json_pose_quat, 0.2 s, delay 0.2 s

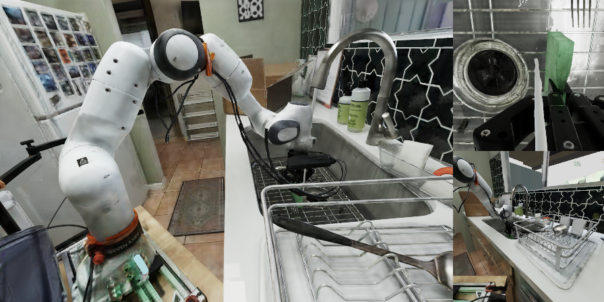R 601 -215 92, -1 0 -100, -70 72 0, 6. Camera -52 -550 626, 60 67 -43, 70 -70 -12
{"arm": {"position": [0.601, -0.215, 0.092], "rotation": [0.003, 0.375, -0.927, 0.000], "gripper": 0.006}}

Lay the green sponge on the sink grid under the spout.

{"arm": {"rotation": [0.003, 0.380, -0.925, 0.000], "gripper": 0.047}}
